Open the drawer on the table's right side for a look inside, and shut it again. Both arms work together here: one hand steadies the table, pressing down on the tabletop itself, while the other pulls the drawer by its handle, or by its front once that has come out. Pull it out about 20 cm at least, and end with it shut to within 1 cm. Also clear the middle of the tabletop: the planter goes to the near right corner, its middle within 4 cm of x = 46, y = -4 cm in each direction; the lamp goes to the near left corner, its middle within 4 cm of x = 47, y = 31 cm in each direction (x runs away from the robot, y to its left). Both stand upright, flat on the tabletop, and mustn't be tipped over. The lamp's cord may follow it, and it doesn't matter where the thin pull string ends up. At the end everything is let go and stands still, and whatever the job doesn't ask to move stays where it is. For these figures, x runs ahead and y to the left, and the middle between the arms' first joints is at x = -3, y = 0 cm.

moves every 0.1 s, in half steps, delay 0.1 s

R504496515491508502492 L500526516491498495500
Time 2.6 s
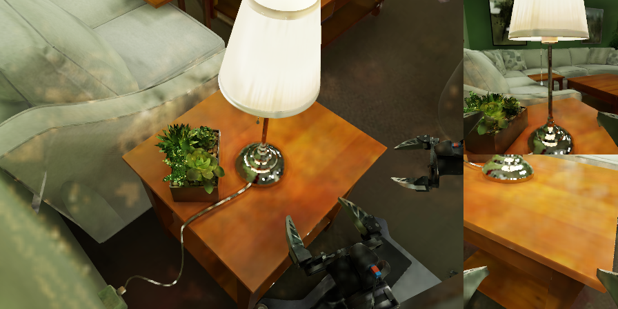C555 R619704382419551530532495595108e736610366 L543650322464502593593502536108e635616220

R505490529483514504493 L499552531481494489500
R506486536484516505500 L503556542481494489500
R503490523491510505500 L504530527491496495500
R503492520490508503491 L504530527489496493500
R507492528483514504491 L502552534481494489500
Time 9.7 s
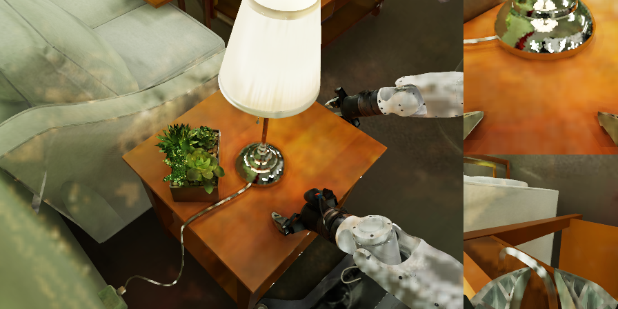C555 R582724448443571543551571451029e662618372 L543712356460566564584500554108e623635253

R500504497500500500479e486490501 L509512492
R500502497497500500490 L509512492
R496498498 L509512492
R496498498 L509512492
R496498498 L509512492
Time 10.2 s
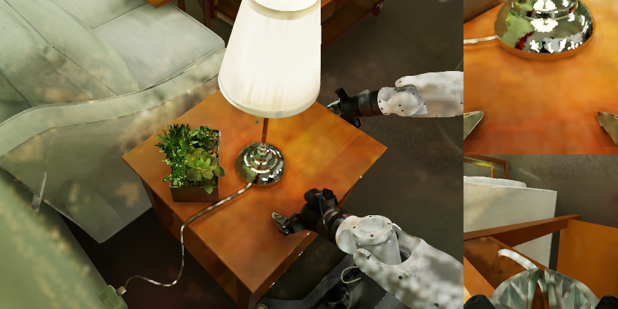C555 R583725448444571542552570451012e661617372 L543712356460566564584500554108e623635253

R501498504501500502505 L509512492
R509498511503502500500 L509512492
R514498517 L509512492
R520498522503504497500 L509512492
R524498527503506497500 L509512492
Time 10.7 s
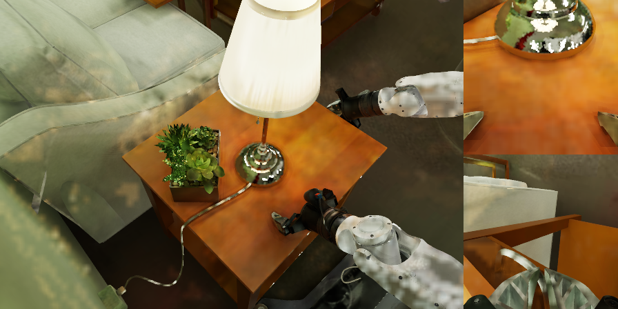C555 R583725448444571543551570451012e661617372 L543712356460566564584500554108e623635253

R527498530505506496500 L509512492
R522498524503506497500e515506503 L509512492
R515498516e514506502 L509512492
R509498511502502499514 L509512492
R506498508500502500508e497496503 L509512492
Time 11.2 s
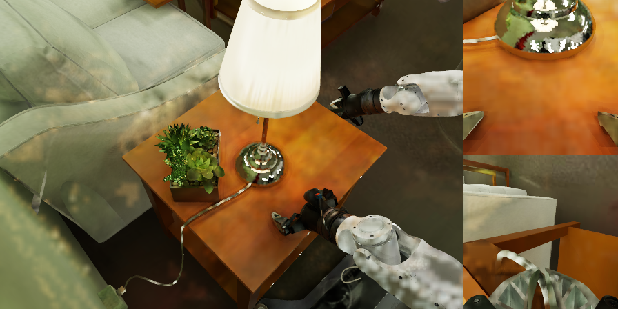C555 R586725451446571545552570451014e663618373 L543712356460566564584500554108e623635253

R504500505 L509512492
L509512492
L509512492
L509512492
R495500494 L509512492
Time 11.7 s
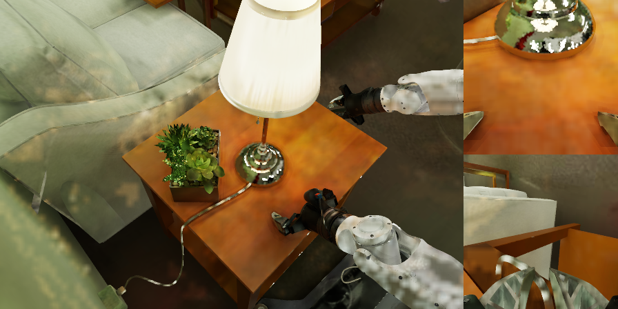C555 R587725452447571546551570451021e662618373 L543712356460566564584500554108e623635253

R490502488498498501500 L509512492
R491506482e493500495 L509512492
R492508483 L509512492
R494504489e495500497 L509512492
R499504496 L509512492
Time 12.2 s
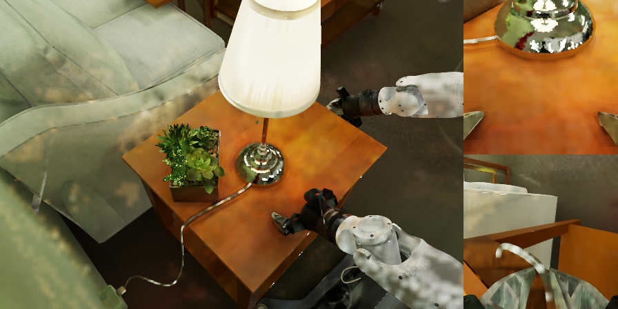C555 R584725449445571545551570451021e663619372 L543712356460566564584500554108e623635253

R504504499500498500487e496496501 L509512492
R502502499500500500487 L509512492
R501500502500500500494 L509512492
R500496503 L509512492
L509512492
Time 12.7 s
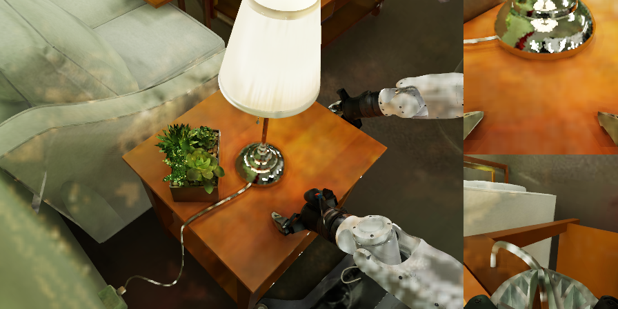C555 R585726449445571544552570451011e662618372 L543712356460566564584500554108e623635253

R500498503e497498500 L509512492
R506498511500504500500e496496501 L509512492
R514498517502506499500 L509512492
R520498525503506497500 L509512492
R527498530505506496500 L509512492
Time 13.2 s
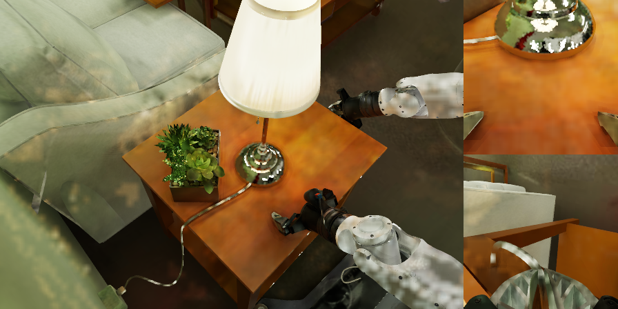C555 R585726449446571544552570451011e663618372 L543712356460566564584500554108e623635253

R528498531506508495500e517506502 L509512492
R525496528506508495500e523512500 L509512492
R500500500500500500500 L509512492
R500500500500500500500 L509512492
R491500492 L509512492
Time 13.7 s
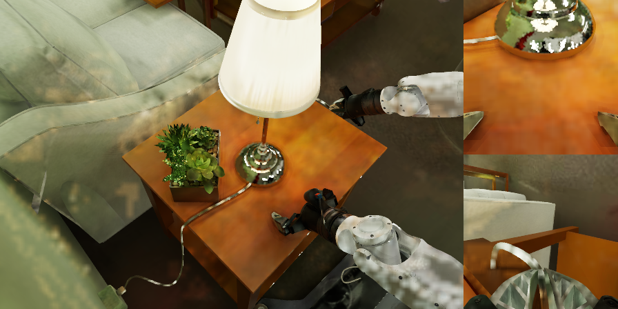C555 R588726452448572547552570451011e663619372 L543712356460566564584500554108e623635253

R483500485 L509512492
R486500486e505508493 L509512492
R490500490 L509512492
R492500493 L509512492
R496500495 L509512492
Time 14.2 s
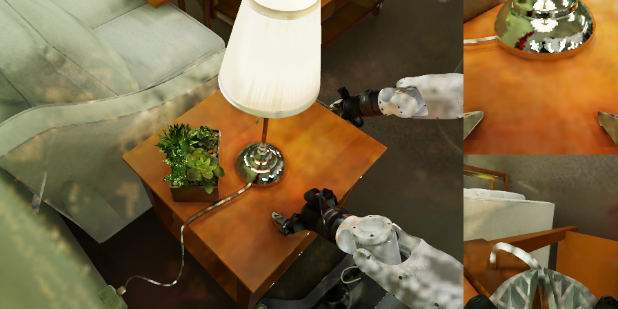C555 R587726451449572547552570451011e664619372 L543712356460566564584500554108e623635253

R496500495 L509512492
R495498497 L509512492
R497500497 L509512492
R497500497 L509512492
R505500503501502502500 L509512492
R513502510504504502500 L509512492
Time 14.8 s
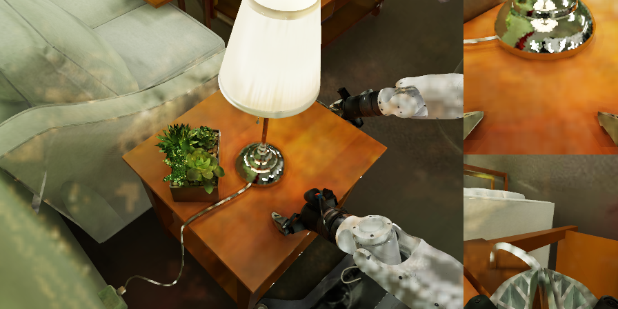C555 R586726450449572547552570451011e664620371 L543712356460566564584500554108e623635253

R519502518506508498500 L509512492
R526502523505510493500 L509512492
R526500523507510492500 L509512492
R525500521508510494500 L509512492
R528500521505508496500 L509512492
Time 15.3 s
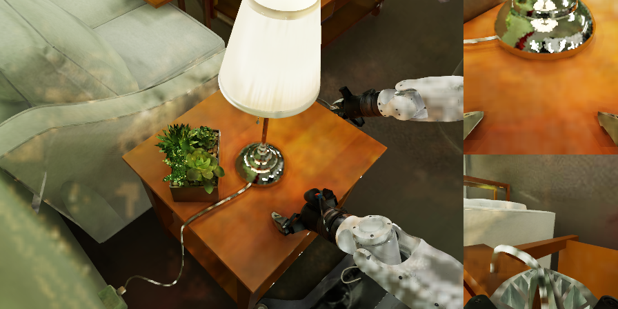C555 R589726453454571553552570451011e665621371 L543712356460566564584500554108e623635253

R523500520503506497500 L509512492
R522500518 L509512492
R525500518 L509512492
R525500518 L509512492
R525500518502504496500 L509512492
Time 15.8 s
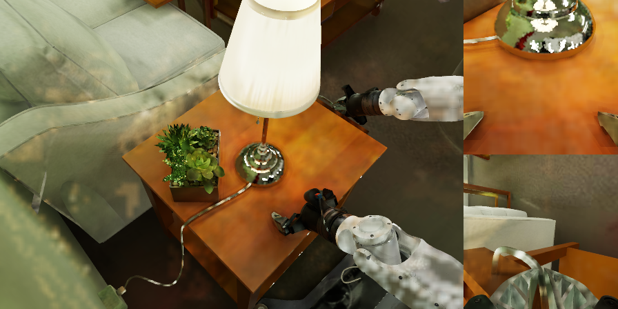C555 R592726456456570555551571451011e666621371 L543712356460566564584500554108e623635253

R500500500500500500500 L509512492
R500500500 L509512492
R495502494 L509512492
R486502486 L509512492
R487502487 L509512492
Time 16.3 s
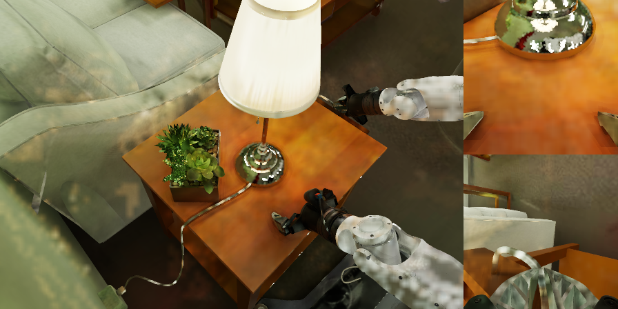C555 R592726456456570556552571452011e666621371 L543712356460566564584500554108e623635253

R488502489 L508512491
R490502490 L508512491
R491502492 L509512492
R490502490 L509512492
R490500490 L508512491
